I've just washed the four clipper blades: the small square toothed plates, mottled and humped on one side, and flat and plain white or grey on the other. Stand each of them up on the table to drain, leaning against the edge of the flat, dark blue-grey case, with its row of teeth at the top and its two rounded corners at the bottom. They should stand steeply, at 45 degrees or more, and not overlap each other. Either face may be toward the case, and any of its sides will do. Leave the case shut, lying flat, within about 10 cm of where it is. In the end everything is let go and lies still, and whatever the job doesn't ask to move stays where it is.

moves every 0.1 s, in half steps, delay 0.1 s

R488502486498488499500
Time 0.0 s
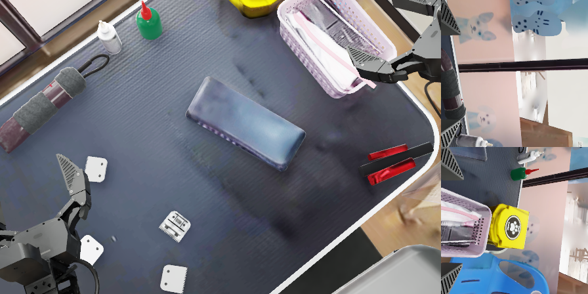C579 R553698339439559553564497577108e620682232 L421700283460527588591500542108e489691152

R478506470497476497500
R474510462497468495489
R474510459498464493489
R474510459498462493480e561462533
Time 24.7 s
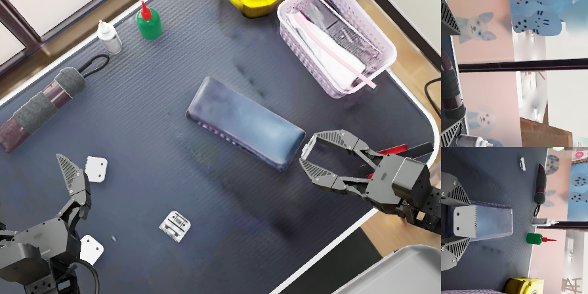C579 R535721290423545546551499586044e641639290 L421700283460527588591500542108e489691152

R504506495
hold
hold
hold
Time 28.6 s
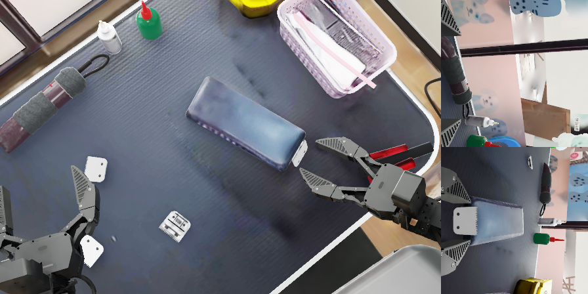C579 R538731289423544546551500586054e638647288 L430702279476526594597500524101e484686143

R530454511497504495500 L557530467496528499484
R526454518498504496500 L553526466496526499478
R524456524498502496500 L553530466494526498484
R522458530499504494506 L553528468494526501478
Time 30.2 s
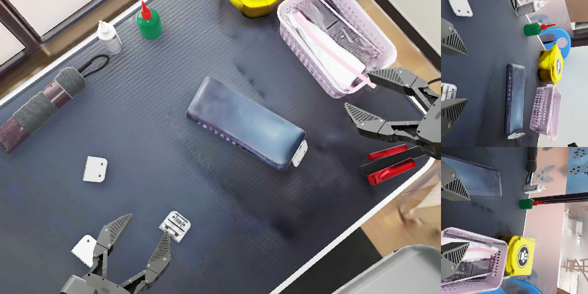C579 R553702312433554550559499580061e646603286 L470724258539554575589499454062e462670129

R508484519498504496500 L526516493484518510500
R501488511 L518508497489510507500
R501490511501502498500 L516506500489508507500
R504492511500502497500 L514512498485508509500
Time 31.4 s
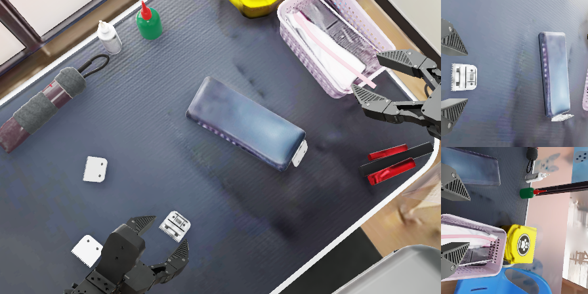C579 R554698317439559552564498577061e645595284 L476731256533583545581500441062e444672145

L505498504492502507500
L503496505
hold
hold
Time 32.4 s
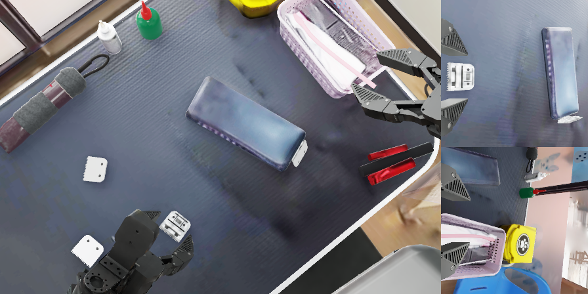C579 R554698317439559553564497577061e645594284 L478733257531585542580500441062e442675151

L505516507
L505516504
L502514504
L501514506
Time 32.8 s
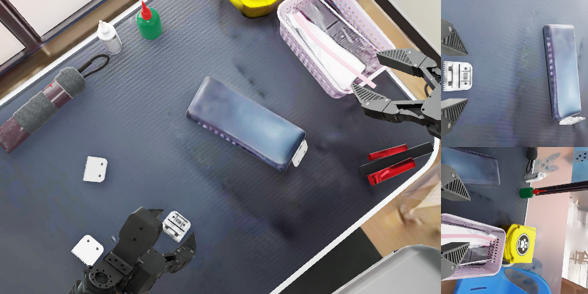C579 R554698317439559553564497577061e645594284 L478736259531585542580500441062e443676152

L502512504
L503512503500502500495
L502512504500500500495
L502510501500500500495
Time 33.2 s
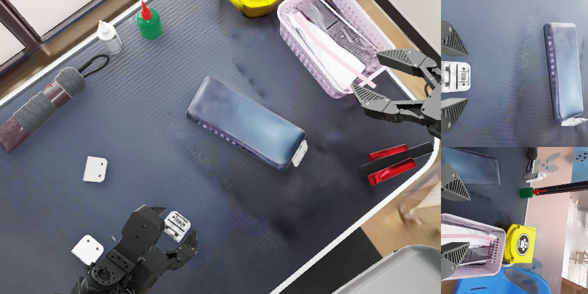C579 R554698317439559553564497577061e645594284 L479738259532585542580500440059e443676153

L500506500
L498504499500500500475
L498504499500500500476
L498502499500500500482
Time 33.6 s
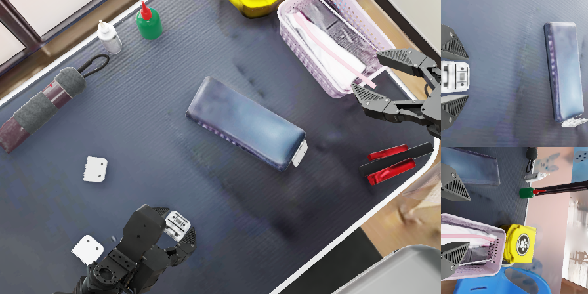C579 R554698317439559553564497577061e645594284 L479739260532585543580500440045e444677153

L498502499500500500489
L498502499500500500489
L498502499500500500489
hold
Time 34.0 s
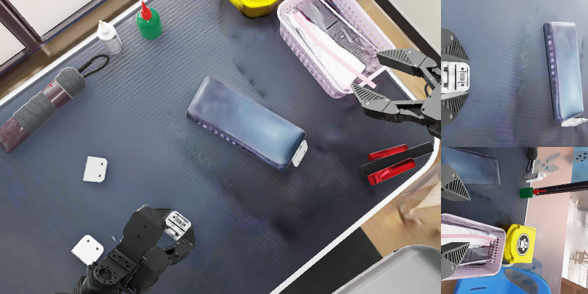C579 R554698317439559553564497577061e645594284 L479739260532585543580500440045e444676153

hold
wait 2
L498490499
L498478499
L503472503497512503490
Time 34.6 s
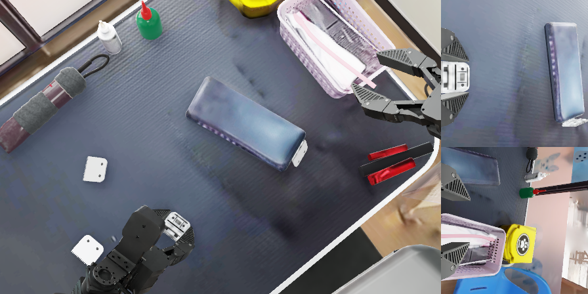C579 R554698317439559553564497577061e645594284 L478738259531585542580500440045e442676154

L507470508496524505490
L506474512494532508490
L507478511492536509490
L507480513494538511490
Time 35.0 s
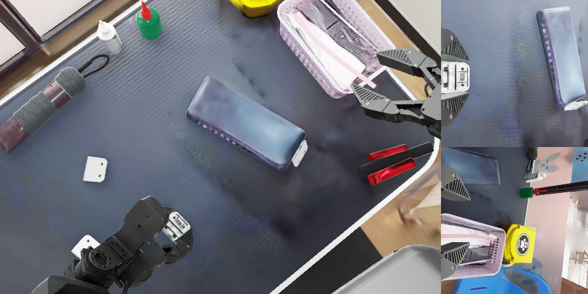C579 R554698317439559553564497577061e645594284 L480734259535589530566499425045e435672163

L509482515496538512490
L510484516496538512490
L513484516496538512490
L513486516497540513490
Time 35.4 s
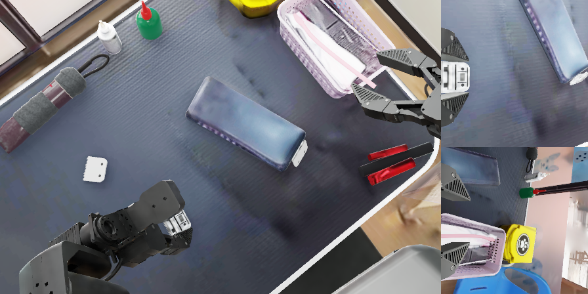C579 R554698317439559553564497577061e645594284 L481731261534593516544500410045e428668176

L513488516497540513490
L512488514497538513490
L510488516497538513490
L513490516499538514490
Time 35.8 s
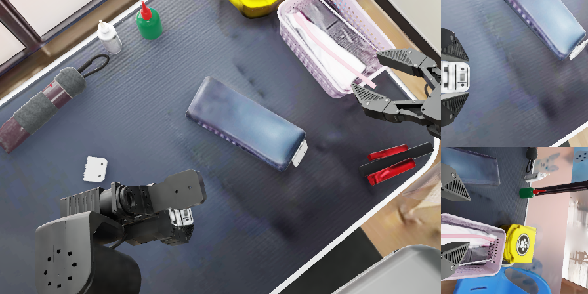C579 R554698317439559553564497577061e645594284 L483729264528596505518500402045e426665188

L512492517500538513490
L513492513500538513490
L510492516502538514490
L513492516503540512490
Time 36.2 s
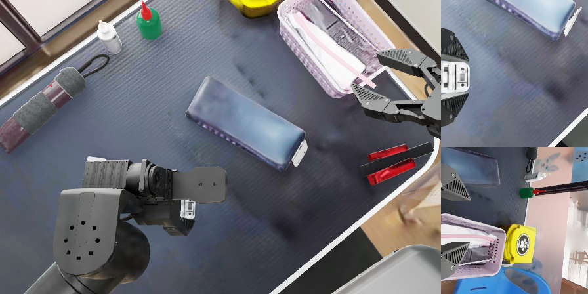C579 R554698317439559553564497577061e645594284 L485728267519598498491500400045e426662199

L510492516503538512490
L510492516504538514490e500468551
L513494516504538514490e500464551
L509494515506538515490
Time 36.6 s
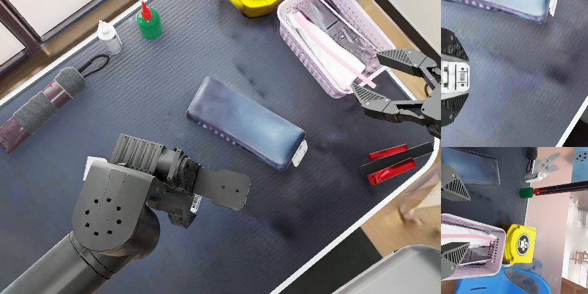C579 R554698317439559553564497577061e645594284 L487727270509600497465500406045e427658208

L509494515507538513490
L512494514506540512490
L512496514506538512490
L512496514508538512490e506466538
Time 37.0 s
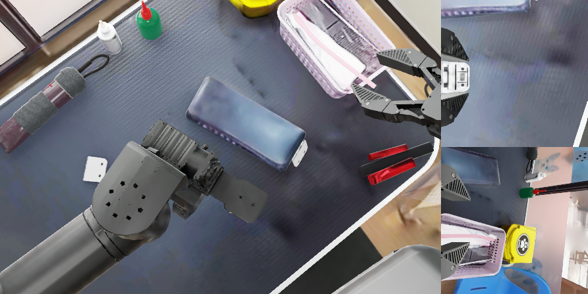C579 R554698317439559553564497577061e645594284 L489726273500600500441500419045e429653216

L512496514510538510490e502462535
L510494516510538510490
L510496516510538510490
L512498514511540509490
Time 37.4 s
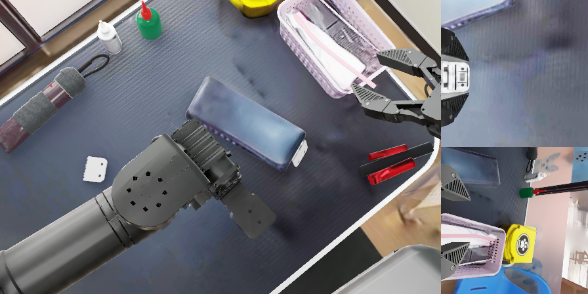C579 R554698317439559553564497577061e645594284 L491726276494599508421500438044e430648222

L512498514511538509490
L512498514512538507490
L513498516513538506490
L512498514511538506490
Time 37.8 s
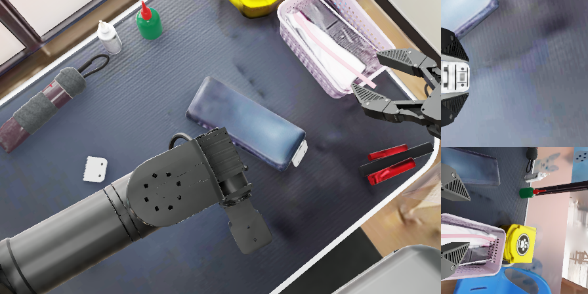C579 R554698317439559553564497577061e645594284 L494726280493598519408501461044e431645225

L513498513512538504490
L512500514515538504490
L512502510513538503490
L514502511512538502490
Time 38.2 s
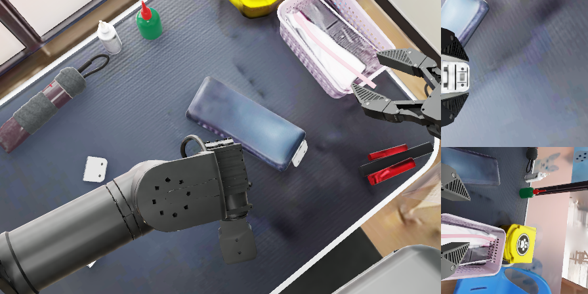C579 R554698317439559553564497577061e645594284 L496727283497595530401501488044e431641227

L513500513513538503490
L511502512513538503490
L514504508513538500490
L507502503507524501490
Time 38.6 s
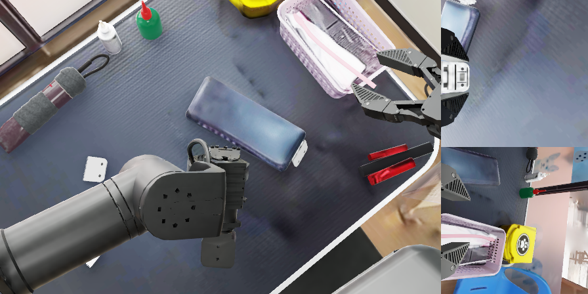C579 R554698317439559553564497577061e645594284 L499728287506592539401501515044e430639227

L504502501506520499490
L509504508510528498490
L505504504508524499490
L507504501507526498490
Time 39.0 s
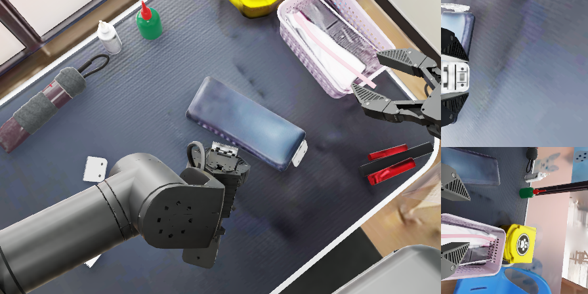C579 R554698317439559553564497577061e645594284 L499729288514590542405500530044e429637226

L509504502510532498490
L503504500508526499490
L504502495504520498490
L503500497501512498490
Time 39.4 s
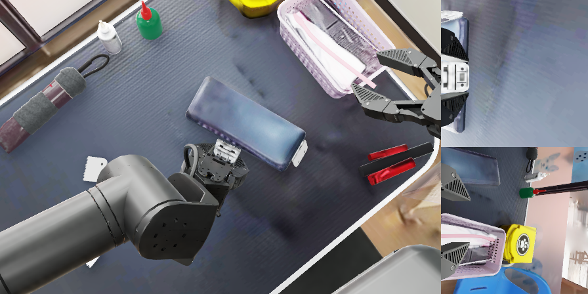C579 R554698317439559553564497577061e645594284 L501730289524587544412501547044e428636224

Le498506493
Le499508494
L504498498
hold
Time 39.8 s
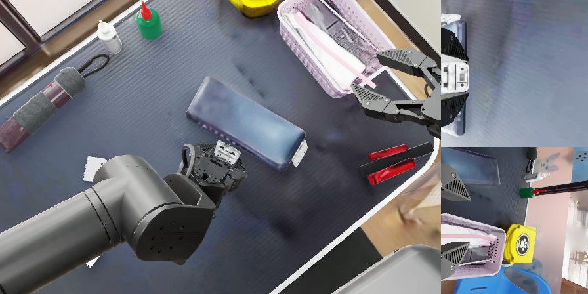C579 R554698317439559553564497577061e645594284 L500730289524587543412501548044e427637224

hold
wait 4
L504502508
L506506515
L507510516
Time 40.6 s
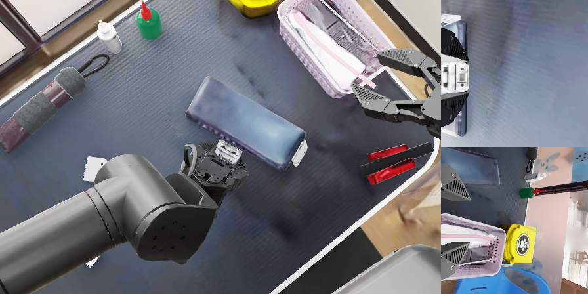C579 R554698317439559553564497577061e645594284 L501730290524587543413500549044e428637224

L507514516500502500490
L509514515
L506516512
L503514505
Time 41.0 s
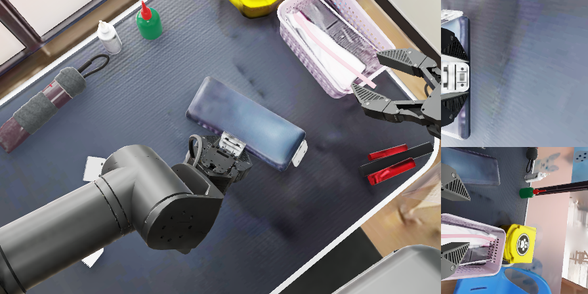C579 R554698317439559553564497577061e645594284 L503732293525587543413500550044e430638227

L503512503
L502514504
L503514503
L502514501
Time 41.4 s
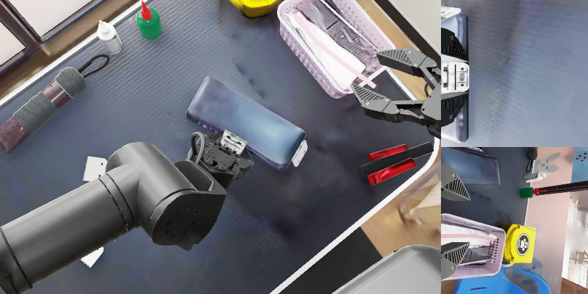C579 R554698317439559553564497577061e645594284 L503734294525587543413500550044e431639228

L502514501
L500512500
L500510497
L501506498499500502514
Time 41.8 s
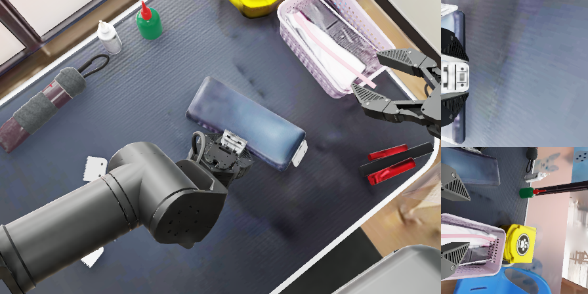C579 R554698317439559553564497577061e645594284 L503736294525587543413500550044e432640228

L501504498499500502511
L500504497498500499508
L497504497
hold
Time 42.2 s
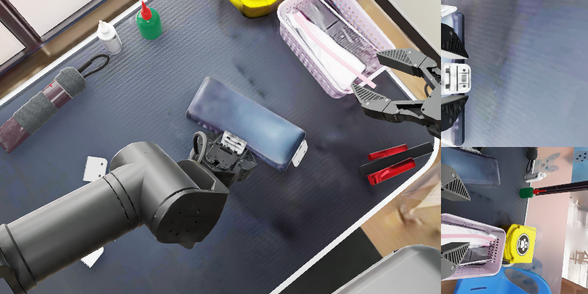C579 R554698317439559553564497577061e645594284 L503736294525587543413500550053e432640228

hold
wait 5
L498486493
L493474487
L482458481
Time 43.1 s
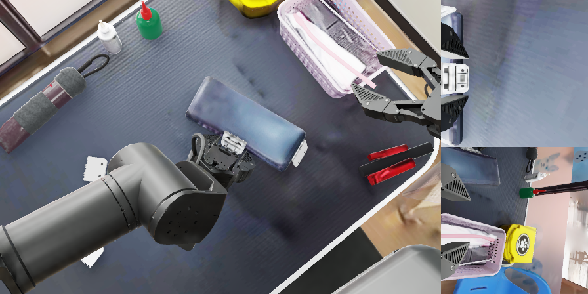C579 R554698317439559553564497577061e645594284 L503734292525587542413501550053e430638227

L475450477502502501500
L463454470
L455460464500504500500
L466472472
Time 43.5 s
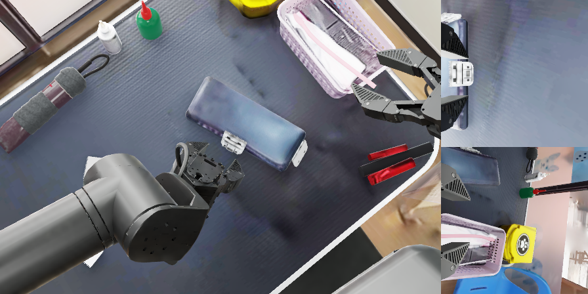C579 R554698317439559553564497577061e645594284 L495726286526587541414501551053e424633220

L462478474
L452478464502502501500
L458484472
L460488470499502502506
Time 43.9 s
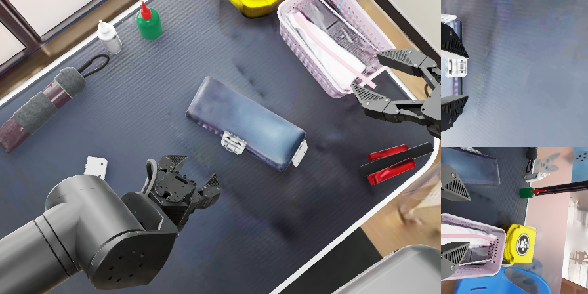C579 R554698317439559553564497577061e645594284 L487722280525587542414500551053e418630210

L449488462499504502506
L457490471500502503505e481498447
L460492470e484502446
L452492464500502500500
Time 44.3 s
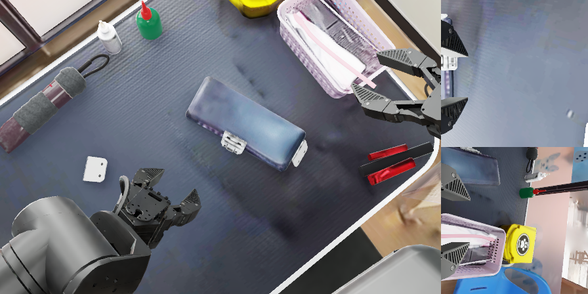C579 R554698317439559553564497577061e645594284 L478721274525588541415500553059e414628200

L460494470
L461496472
L449498464500504500500
L462500474
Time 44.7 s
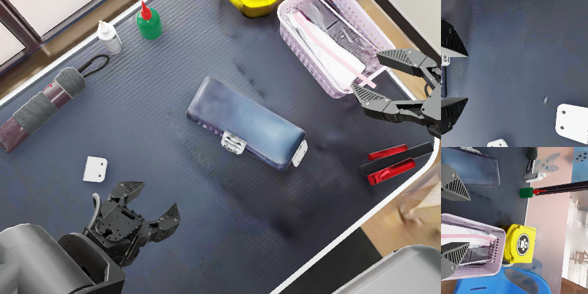C579 R554698317439559553564497577061e645594284 L468721267526588540416500554059e412627188

L466498475
L457500468500502500500
L446504462499502502500
L450504463
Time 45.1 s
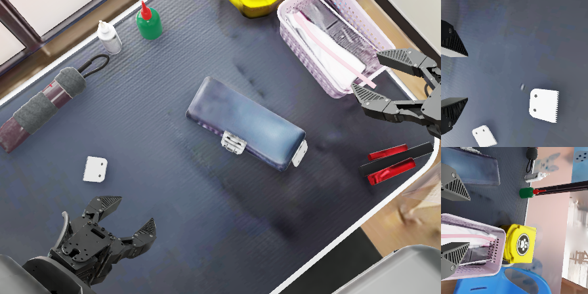C579 R554698317439559553564497577061e645594284 L460721261526588539417500556059e412626177

L453504465499502502500
L457506468
L460508473499502502500
L463510476
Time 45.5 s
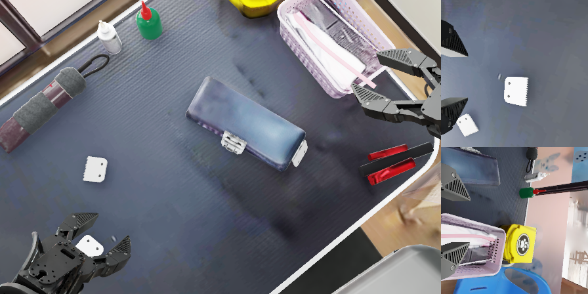C579 R554698317439559553564497577061e645594284 L450723255526589538418500557059e413626166

L466510478500502500500
L468510477
L472512480500502500500
L474512484
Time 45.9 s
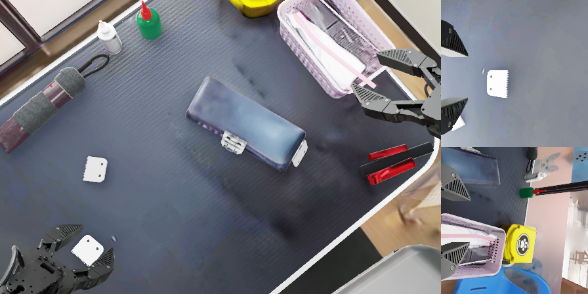C579 R554698317439559553564497577061e645594284 L444725250527589538419500559059e414626159

L485508490
L489510491497500500500
L488510493
L488510493
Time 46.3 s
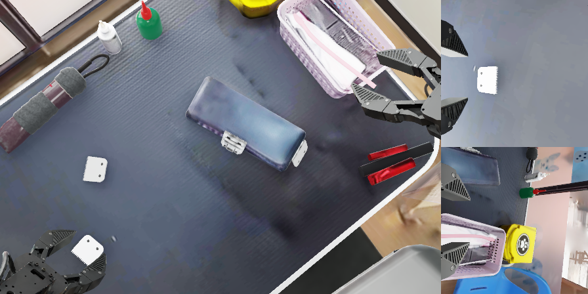C579 R554698317439559553564497577061e645594284 L441727249527589536420500559059e415627157

L492510494500502500500
L492512494
L494510495
L495510496499502502500
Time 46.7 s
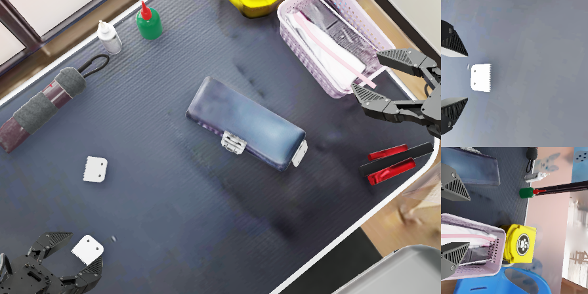C579 R554698317439559553564497577061e645594284 L440729247527589536420500560059e415627156

L497510497
L498508499
L498506499499502502500
hold
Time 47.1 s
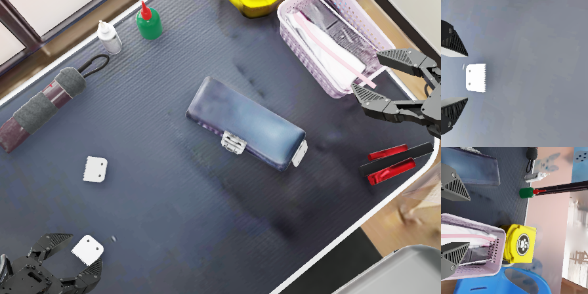C579 R554698317439559553564497577061e645594284 L439730247527590535421500562059e415628157

hold
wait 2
L500510500
L502520501
L503524503498502499500
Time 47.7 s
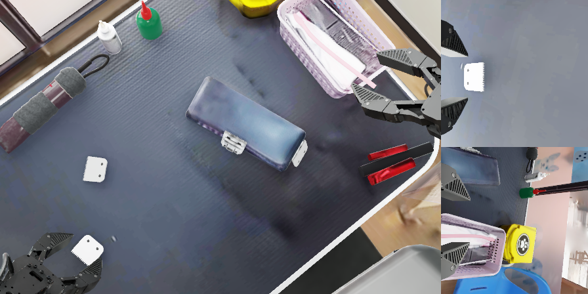C579 R554698317439559553564497577061e645594284 L439732247527590535421500562059e415628158

L502522501
L499516502
L500514500
L500512503
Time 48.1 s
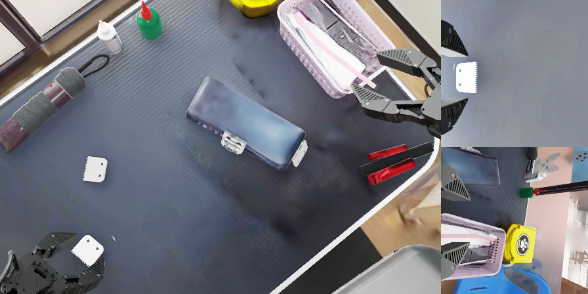C579 R554698317439559553564497577061e645594284 L439736248528590534422500562059e414629160

L502510501
L500510500
L500512500
L500508500500500500496
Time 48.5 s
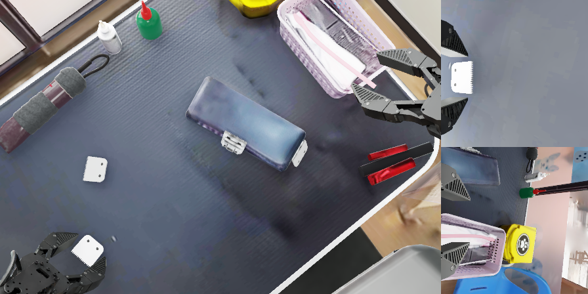C579 R554698317439559553564497577061e645594284 L440738247528590534422501562059e414629161

L500504503
L500502503500500500474
L500500503500500500476
L500500500501500498482
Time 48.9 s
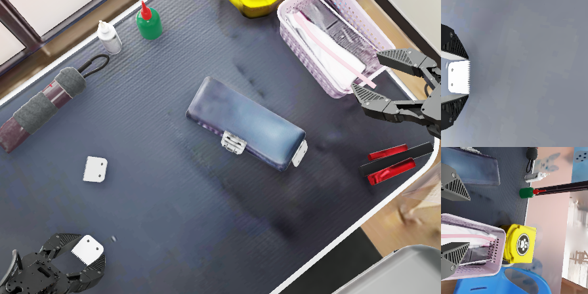C579 R554698317439559553564497577061e645594284 L440739248528590534422501562045e414629162

L500500500503500500488
L500500500500500500488
L502500501500500500488
hold
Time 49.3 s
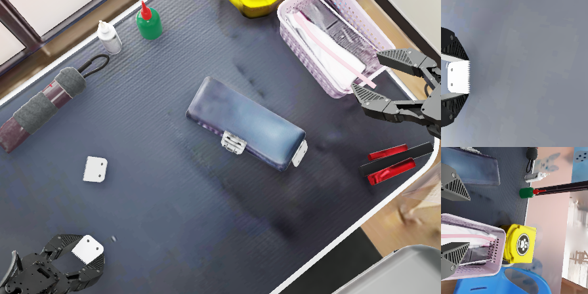C579 R554698317439559553564497577061e645594284 L439739248528590534422501562045e414630161

hold
hold
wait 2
L500488500
L500476500
